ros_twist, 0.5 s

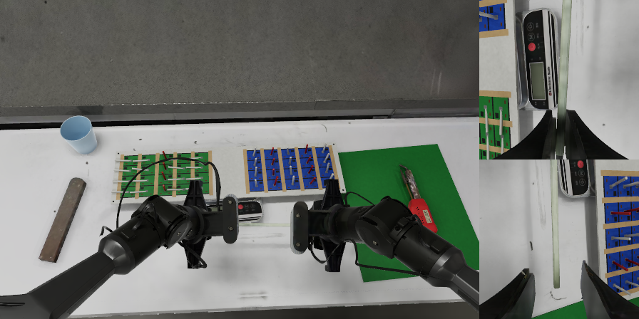R 244 -111 153, 34 25 -91, 94 -1 34, 36. L 257 100 120, 33 -23 -92, -94 1 -34, 6. Camera -22 42 871, 50 -1 -87, -1 -100 1

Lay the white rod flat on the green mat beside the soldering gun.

right_twist: {linear: {x: 0.023, y: 0.015, z: -0.068}, angular: {x: -0.02, y: 0.02, z: 0.00}}
right_gripper: {position: 0.024}
left_twist: {linear: {x: -0.001, y: 0.000, z: 0.000}, angular: {x: 0.00, y: 0.00, z: 0.00}}
left_gripper: {position: 0.000}
